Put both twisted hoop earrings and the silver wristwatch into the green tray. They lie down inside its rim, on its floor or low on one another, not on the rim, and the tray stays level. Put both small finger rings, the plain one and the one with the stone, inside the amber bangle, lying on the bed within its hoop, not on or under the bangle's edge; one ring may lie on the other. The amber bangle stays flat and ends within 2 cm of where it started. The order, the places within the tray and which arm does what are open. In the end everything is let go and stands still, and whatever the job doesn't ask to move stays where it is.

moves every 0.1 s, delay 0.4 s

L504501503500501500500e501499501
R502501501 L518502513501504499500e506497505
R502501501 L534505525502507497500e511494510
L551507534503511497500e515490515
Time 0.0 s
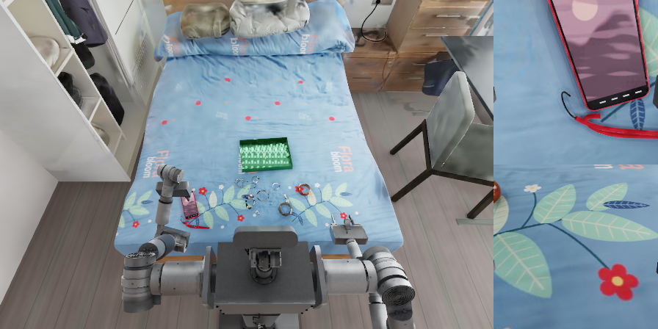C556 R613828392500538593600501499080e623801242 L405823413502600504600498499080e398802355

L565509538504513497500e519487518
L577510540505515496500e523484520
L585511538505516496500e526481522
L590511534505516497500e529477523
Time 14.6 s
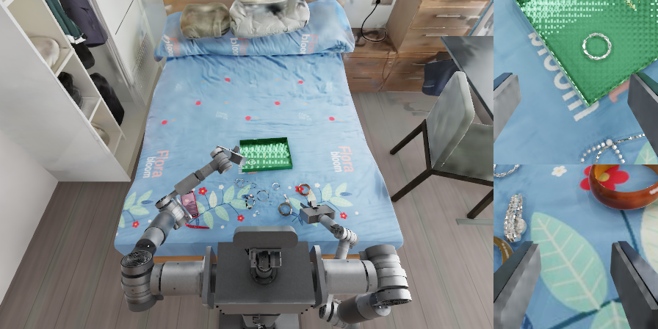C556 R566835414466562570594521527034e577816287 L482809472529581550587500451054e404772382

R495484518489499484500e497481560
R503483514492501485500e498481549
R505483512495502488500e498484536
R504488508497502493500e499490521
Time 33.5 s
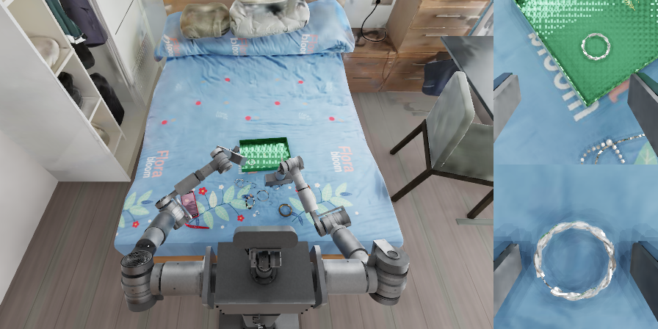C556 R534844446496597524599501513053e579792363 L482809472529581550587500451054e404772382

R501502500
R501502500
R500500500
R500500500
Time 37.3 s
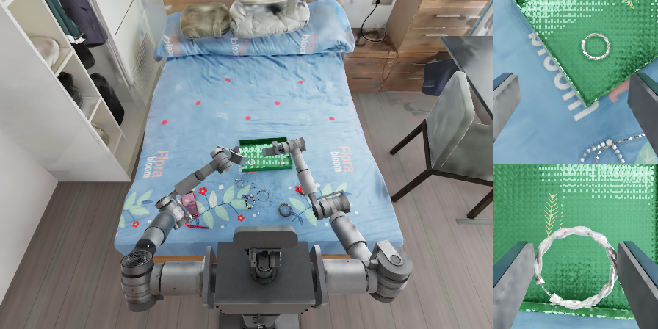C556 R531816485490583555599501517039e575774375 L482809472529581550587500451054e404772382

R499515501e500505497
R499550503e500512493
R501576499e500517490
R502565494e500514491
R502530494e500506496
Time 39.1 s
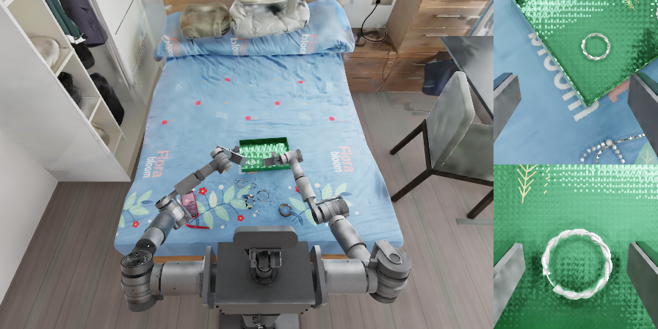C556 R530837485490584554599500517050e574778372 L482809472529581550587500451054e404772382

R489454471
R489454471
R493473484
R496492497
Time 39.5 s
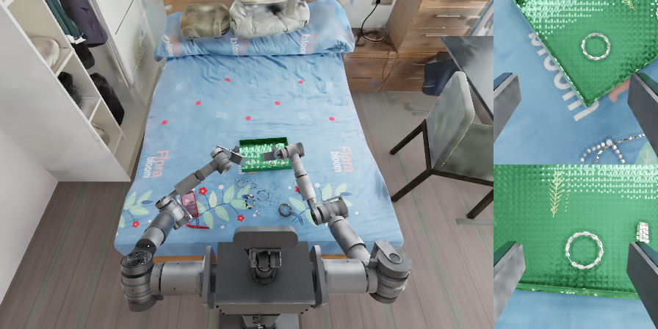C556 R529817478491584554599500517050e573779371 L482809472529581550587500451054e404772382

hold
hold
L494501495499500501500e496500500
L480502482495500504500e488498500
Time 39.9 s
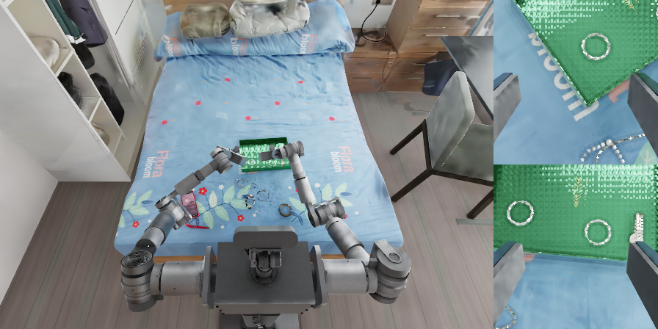C556 R525803469490583555598500517050e570780370 L482809472529581550587500451054e404772382

L465503468490501508500e479495501
L454501459489502511500e473492501
L450498457489502511500e470492499
L455497462491502510500e474492499
L471497477495502507500e484495499
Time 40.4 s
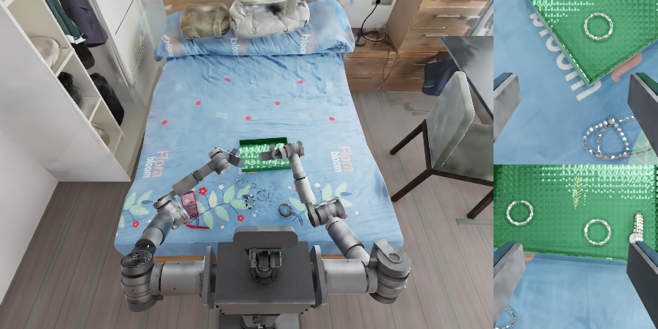C556 R525803469490583555598500517050e570780370 L477810465525586545587501450054e401771382

L488498492498500503500e494497500
L497499499
hold
hold
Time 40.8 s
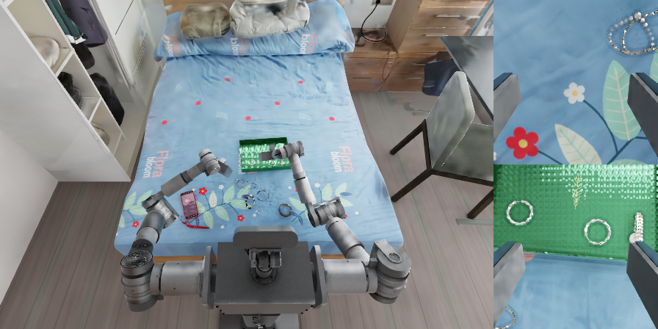C556 R525803469490583555598500517050e570780370 L459810448513595530584506447054e391769381

hold
R492510489497497499500e500503498
R473535458490490496500e500511492
R458563420482482492500e500521484
R458579391477477489500e500527479
R469578380476476488500e501528477
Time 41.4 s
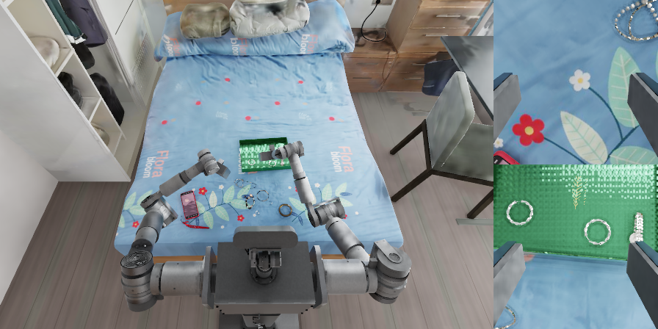C556 R525804468490584554598500518050e570781369 L457810447511595529584506447054e390768381

R484563392478479488500e501523480
R495539430486487492500e500514487
R499514474495495497500e501506494
R501503495
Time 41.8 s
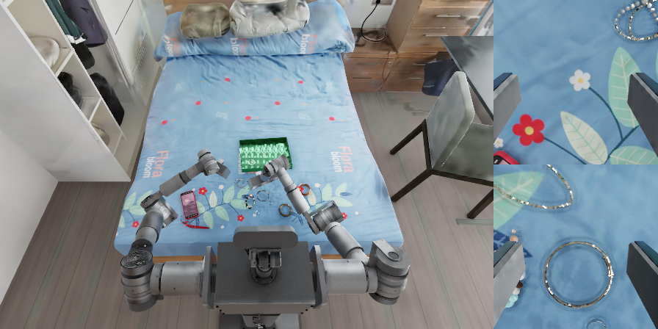C556 R509830431490596525590497544050e571788363 L457810447511595529584506447054e390768381

hold
hold
hold
R500501501500500500480
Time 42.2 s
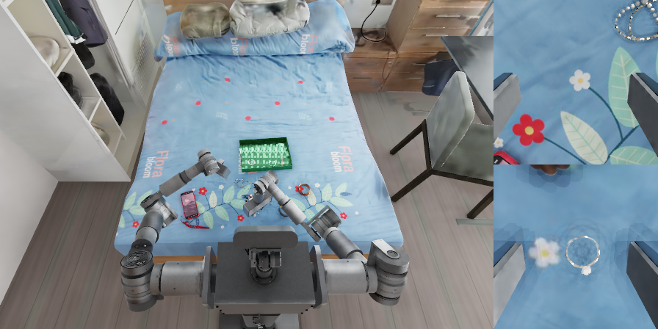C556 R506844405497600506581499559050e571794358 L457810447511595529584506447054e390768381

R501501502500500500480
R501501502500500500495
R501501502
R501502501
R501502500
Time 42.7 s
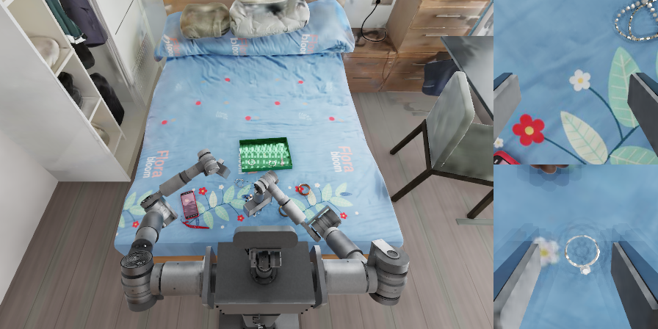C556 R506844405497600506580499559032e571794358 L457810447511595529584506447054e390768381

R500503500e505499504
R500503500e505499505
R502502502
R500502501
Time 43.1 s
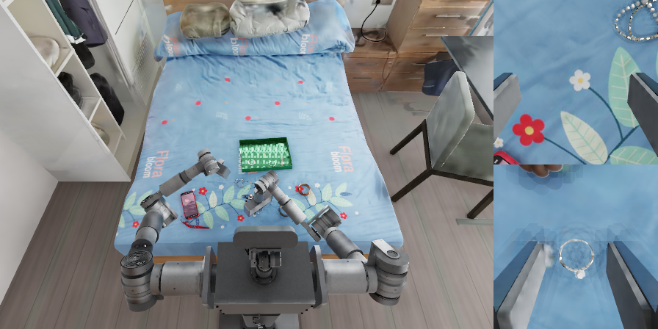C556 R506845406497600506580499559030e571794358 L457810447511595529584506447054e390768381

R500502500
R500503500
R500503500
R500503500
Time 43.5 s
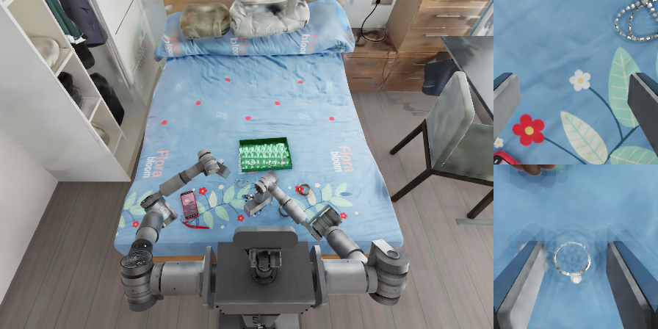C556 R507846406497600507580498559030e572793359 L457810447511595529584506447054e390768381

R500502500
R500502499
R500500500
hold
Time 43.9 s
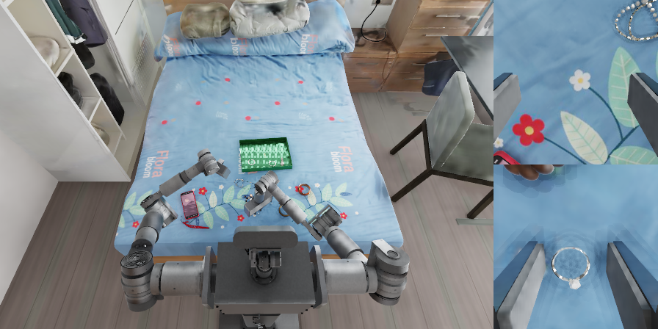C556 R507847407497600507581498559030e572793359 L457810447511595529584506447054e390768381

hold
hold
R500501500
R500502500
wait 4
R500501499500500500480
R500501500500500500480
R501500501500500500493
R501498500500500500493
R500499500500500500493
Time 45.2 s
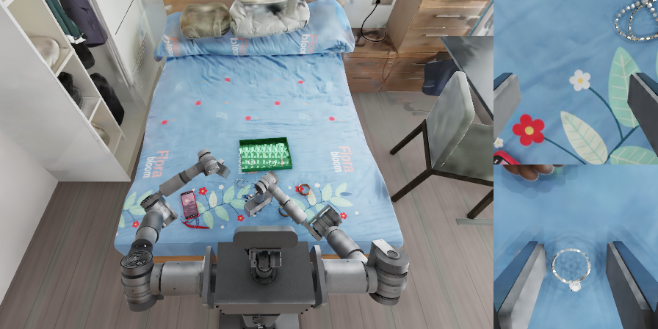C556 R507847407497600507580499559023e572793359 L457810447511595529584506447054e390768381

R500485500
R500470500
R505459505
R511454508
R520452513
R527452516
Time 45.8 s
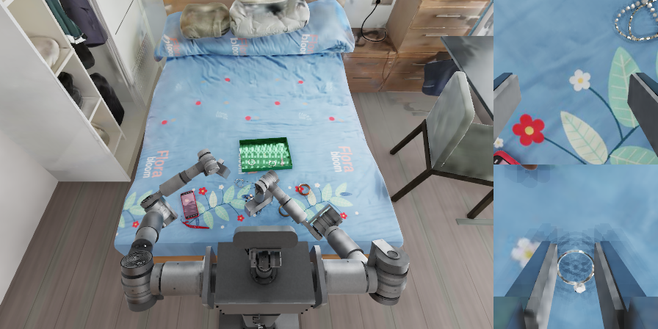C556 R508844406498600506581498559017e573792360 L457810447511595529584506447054e390768381

R516473511
R504493505
hold
hold
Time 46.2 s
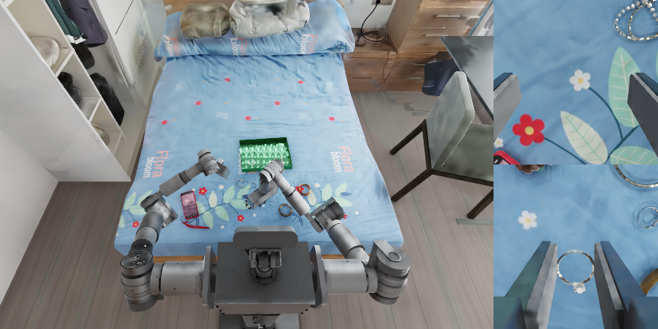C556 R514825409497600506580499559017e574787366 L457810447511595529584506447054e390768381

R514506511499503500490e510502502
R551522536498511501490e534508505
R596539558497520501490e561513506
R628547562497525500490e576513502
R630541549498523499490e572510498
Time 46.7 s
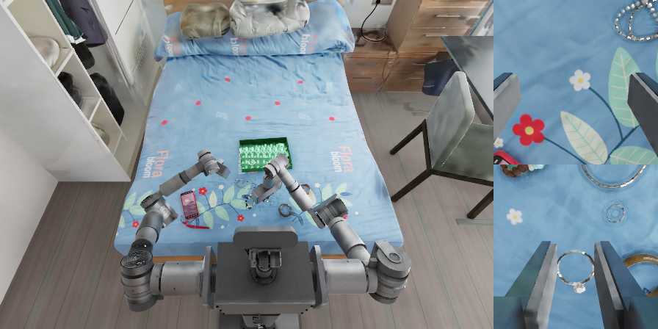C556 R517820412497600507581499559017e579785370 L457810447511595529584506447054e390768381

R593527527498516498490e549505496
R542511509499507499490e521501498
R509502501
hold
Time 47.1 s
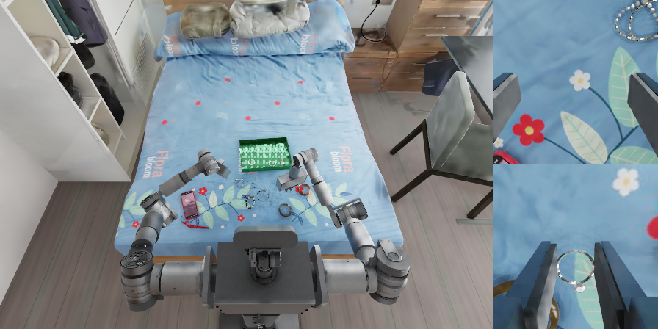C556 R556835434497600504594502535017e599789371 L457810447511595529584506447054e390768381

hold
hold
R500505500e500502499
R500515498e500506495
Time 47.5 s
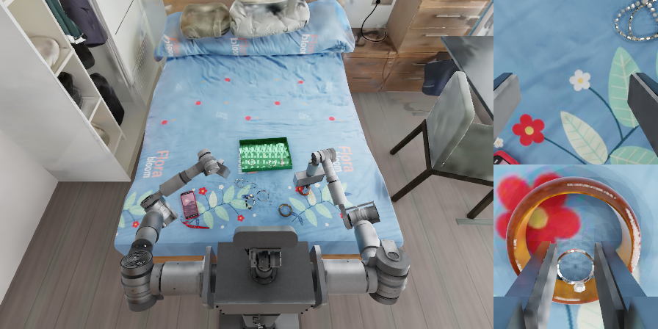C556 R574840439499600504597500525017e610790370 L457810447511595529584506447054e390768382

R500518496e500507493
R500510497e500504496
R500503499
hold
hold
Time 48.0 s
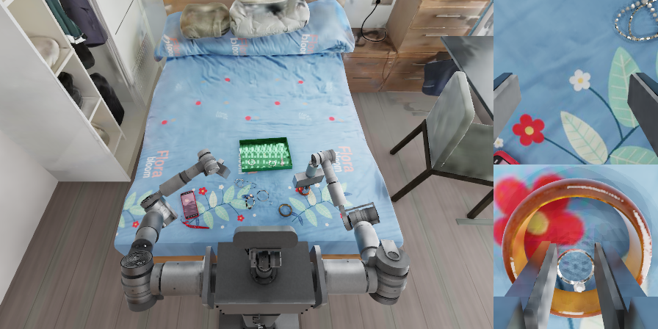C556 R574843439498600504597501525017e610791369 L457810447511595529584506447054e390768382

hold
R500500500500500500514
hold
R500485500500500500496
R500470500500500500489
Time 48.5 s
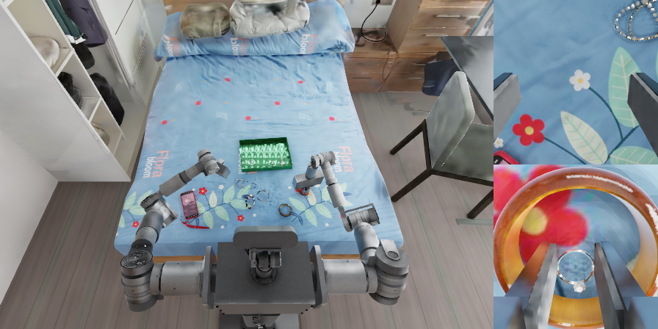C556 R574845438498600504597501525017e610792368 L457810447511595529584506447054e390768382

R494458500
R489454498
R492472500e489492507
R497492502e492499501
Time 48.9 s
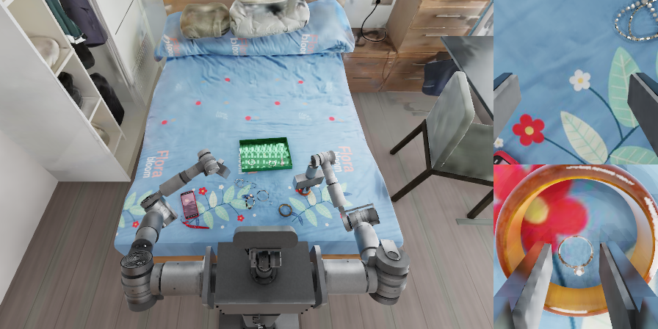C556 R574842437499600503597501526021e610791369 L457810447511595529584506447054e390768382

R498500500
hold
hold
R486506496500498500500e491502499
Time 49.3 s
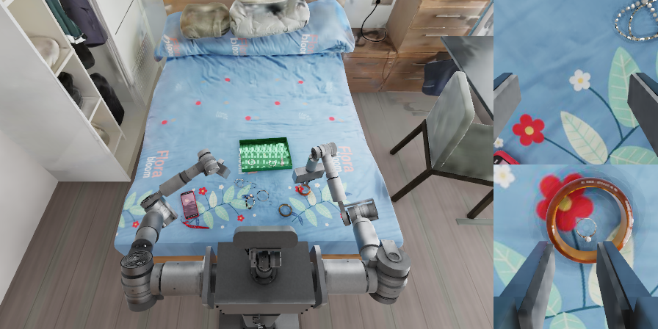C556 R571828438498600504597501525020e607787373 L457810447511595529584506447054e390768382

R452521487499494499500e471507494
R415534473498489499500e448510488
R397537461499486499500e437511482
R403531458500487499500e442508479
R434518467500490500500e460504484
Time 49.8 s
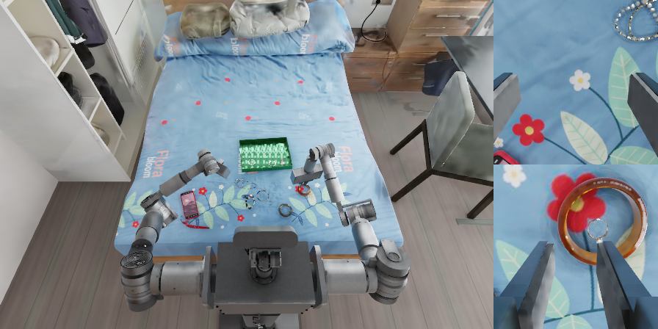C556 R566830436498600504596501528020e603788372 L457810447511595529584506447054e390768382

R471506484500495500500e483502493
R494502496
hold
hold
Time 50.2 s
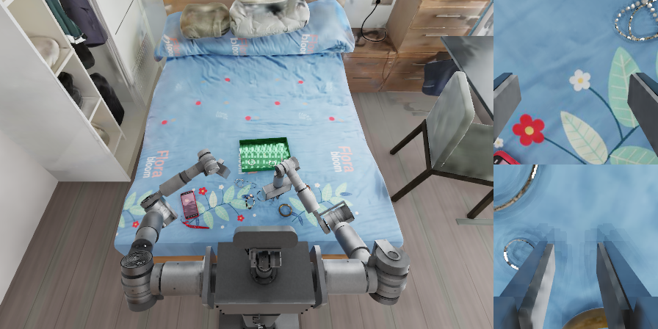C556 R529843422499600503590499543020e583791366 L457810447511595529584506447054e390768382

hold
R500500500500500500511
R501500500500500500511
hold
R502500500
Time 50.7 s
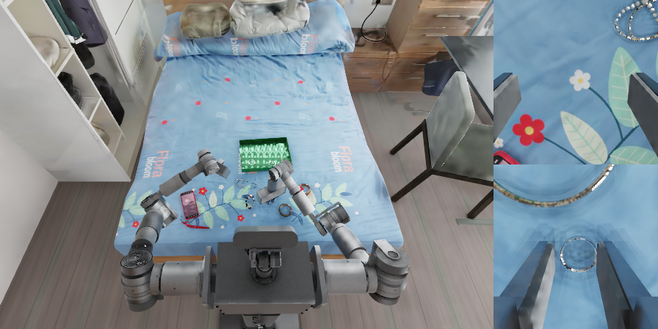C556 R525844420499600503589499546020e579792364 L457810447511595529584506447054e390768382

R501501500
R500502500
R500503500
R500503500
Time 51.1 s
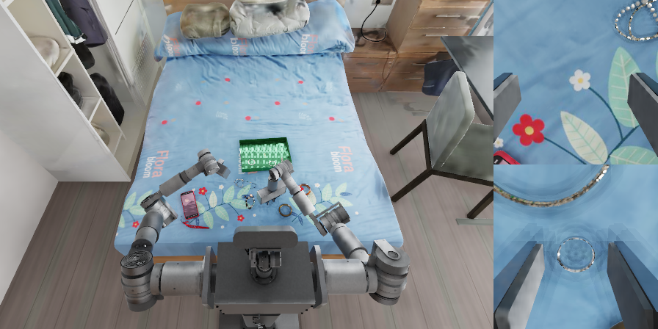C556 R525845420499600503589499546031e579792364 L457810447511595529584506447054e390768382

R500503499
R500503500
R500503500
R500502499
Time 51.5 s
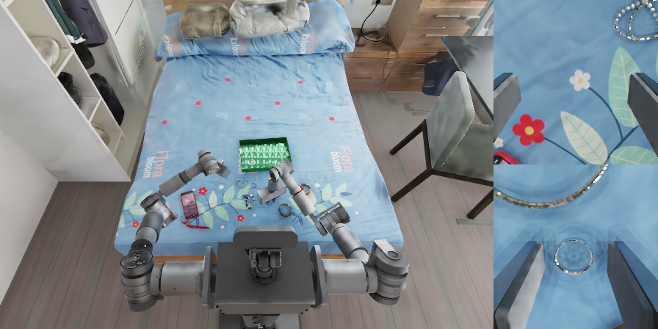C556 R525845420499600503589499546031e579792364 L457810447511595529584506447054e390768382

R500502499
R500503500
R500503500
R500500500
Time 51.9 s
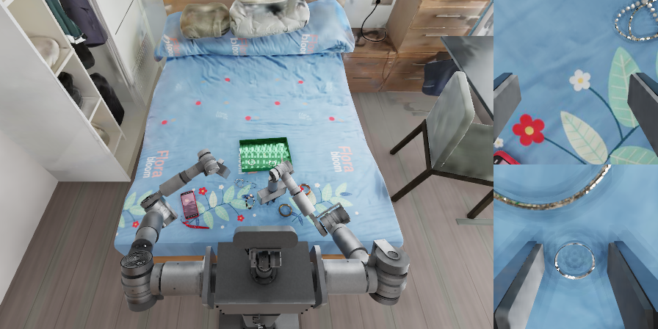C556 R525846420499600503589499546031e579792364 L457810447511595529584506447054e390768382

hold
hold
R500499499
R500498499
hold
R500500500
R500502500
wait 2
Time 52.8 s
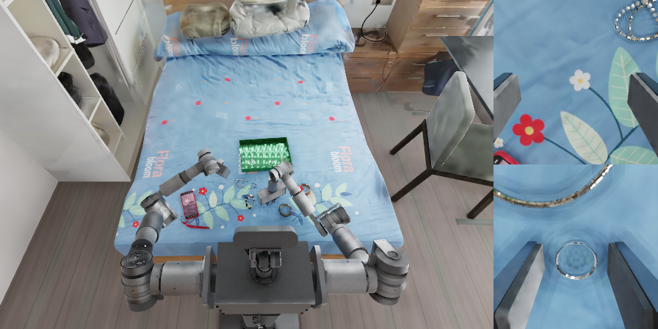C556 R525847419499600503589499546031e579792363 L457810447511595529584506447054e390768382

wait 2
R501500500500500500479
R500500500500500500479
R500501500500500500492
R500500500500500500492
R500485500500500500492
R500470500
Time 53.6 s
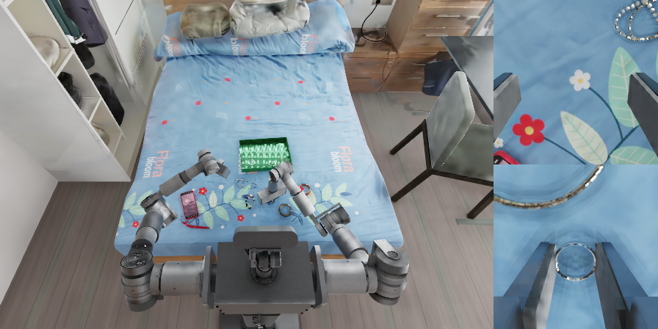C556 R526847420500600504589498545018e580792363 L457810447511595529584506447054e390768382

R505459504
R510454506
R506472505
R501492504
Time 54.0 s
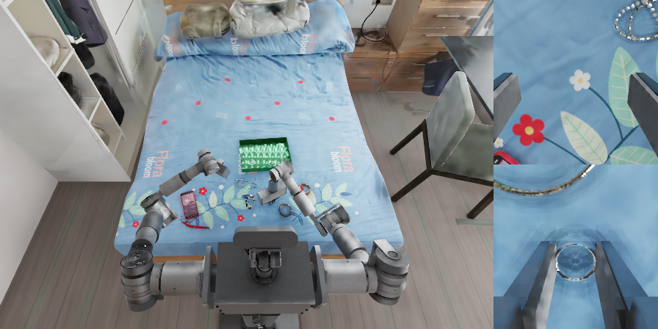C556 R526844419500600503589498546018e580792364 L457810447511595529584506447054e390768382

hold
hold
R526508514499505500490e517503503
R587523540498515501490e553508506
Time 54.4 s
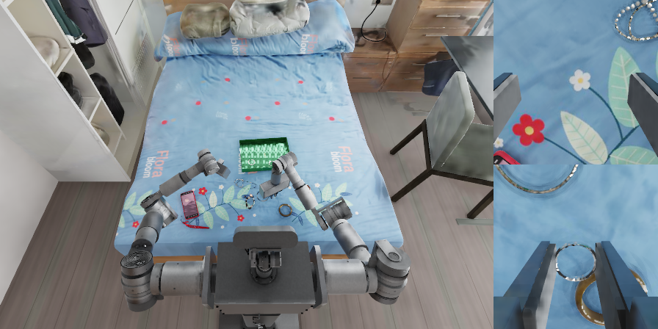C556 R528829421500600504589498546018e581787369 L457810447511595529584506447054e390768382

R637531553498522501490e581510504
R622525538499519500490e570506500
R559511514499510499490e533502499
R514502502
hold
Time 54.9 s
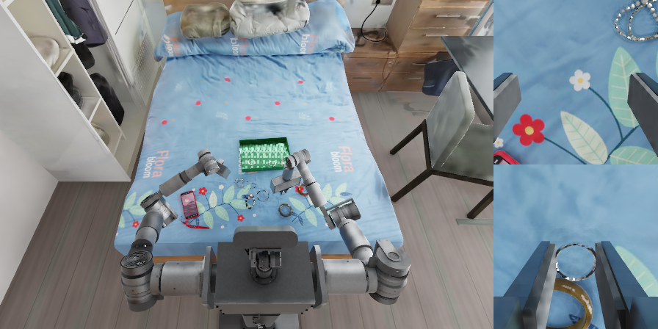C556 R550835431498600502594501534018e592788370 L457810447511595529584506447054e390768382

hold
hold
R500504500e501502498
R500513499e500505496
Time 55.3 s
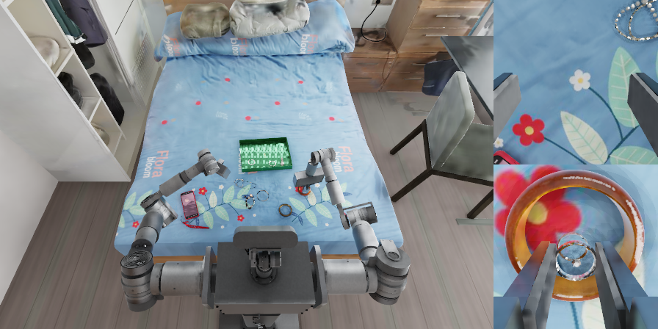C556 R574840438500600501598500521018e607790370 L457810447511595529584506447054e390768382

R500515498e499506495
R500508498e500503497
hold
hold
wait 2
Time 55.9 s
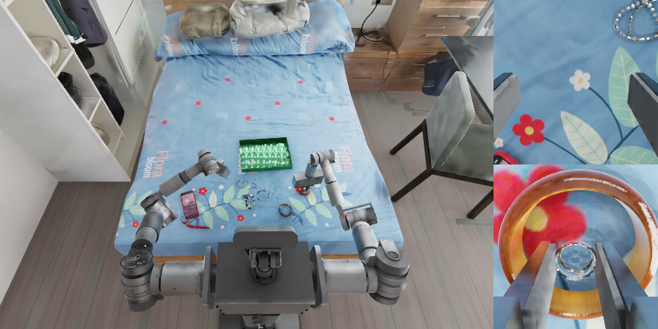C556 R573844438499600501598501521018e607791369 L457810447511595529584506447054e390768382

R500500500500500500514
hold
R501485500500500500496
R500470500500500500489
R500479502
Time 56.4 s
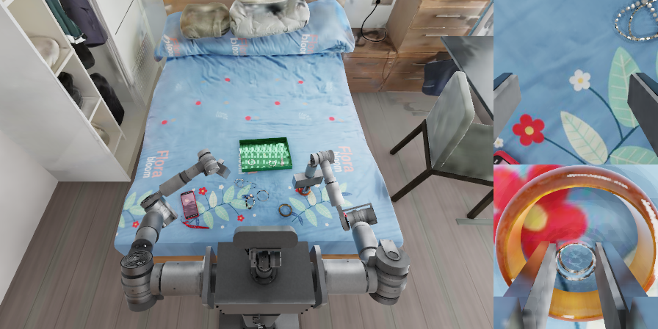C556 R574844438499600501598500521021e607791369 L457810447511595529584506447054e390768382

R500494502
hold
hold
R506480495500500500539
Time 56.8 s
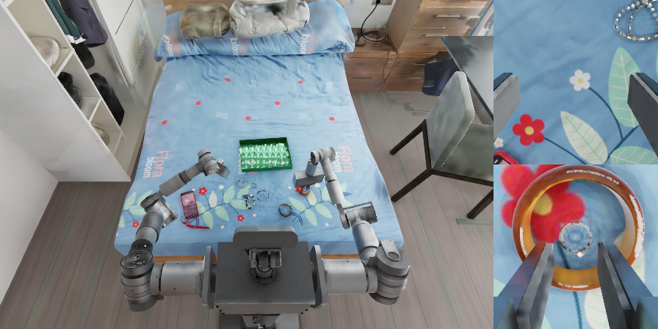C556 R574839437500600500598500521021e607790371 L457810447511595529584506447054e390768382

R512460489500500500539
R522459483501500500519
R531464475
R521481485
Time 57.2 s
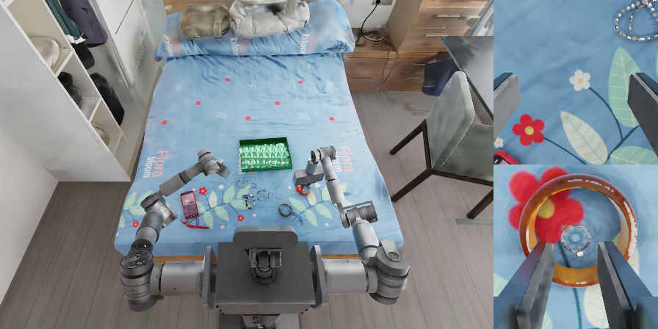C556 R574835437500600501598500521031e608789371 L457810447511595529584506447054e390768382

R507496498
hold
hold
hold
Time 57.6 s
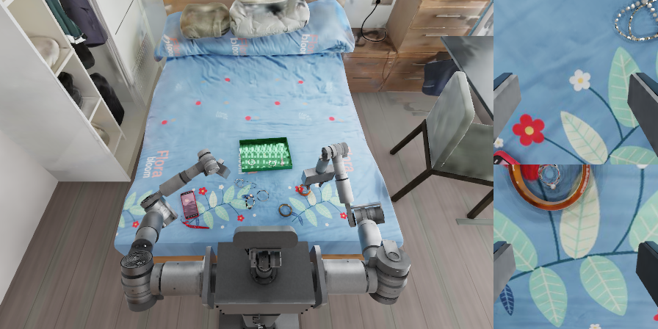C556 R583820429500600501598500521059e614788372 L457810447511595529584506447054e390768382

hold
hold
hold
hold
